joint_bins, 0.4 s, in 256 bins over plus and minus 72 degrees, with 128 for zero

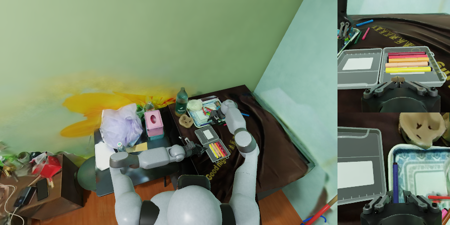R joints 28 72 -95 25 36 22 -61, 741 -235 22, 23 27 -94, 89 32 31, 23. L joints 2 -65 59 -92 -63 20 -7, 504 -200 24, 37 -78 -51, -90 -43 -1, 1. Camera -85 65 1187, 62 2 -78, 3 -100 0

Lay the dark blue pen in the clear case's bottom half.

128 128 128 128 128 128 128 65 128 128 128 128 128 128 128 5
